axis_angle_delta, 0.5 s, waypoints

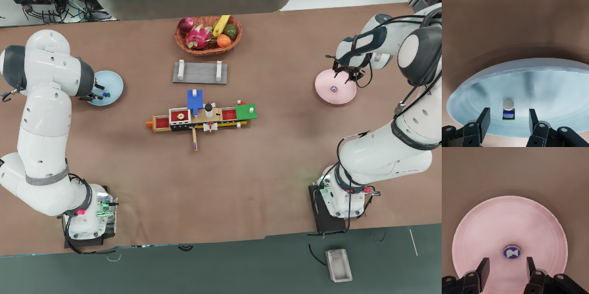R 465 -627 86, 0 0 -100, -65 -76 0, 48. L 519 516 30, -3 -68 -73, 100 -2 -2, 49. Camera -203 -15 1121, 34 -2 -94, -8 -100 -1

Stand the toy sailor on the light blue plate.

right position: 0.0 0.0 0.0; rotation: -0.19 0.26 -0.95 0.1
left position: -0.1 -0.3 -1.0; rotation: -0.94 -0.19 -0.28 3.7; gripper: 4.9
